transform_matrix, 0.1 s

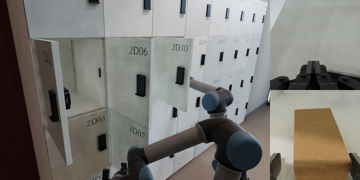R 812 -173 474, 85 27 -44, 30 -95 1, 78. L 286 497 203, 60 -67 -43, 29 -32 90, 1. Camera -333 959 888, 73 -62 -30, -65 -76 0
right matrix: 0.422 0.302 0.855 0.812 0.141 -0.953 0.267 -0.173 0.896 0.008 -0.445 0.474; gripper: 0.078
left matrix: 0.745 0.285 0.603 0.286 0.667 -0.317 -0.674 0.497 -0.001 0.905 -0.426 0.203; gripper: 0.001

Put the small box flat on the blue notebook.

right matrix: 0.436 0.359 0.825 0.816 0.171 -0.934 0.315 -0.177 0.884 0.003 -0.468 0.476
left matrix: 0.745 0.286 0.603 0.286 0.667 -0.316 -0.675 0.497 -0.002 0.905 -0.426 0.203; gripper: 0.000
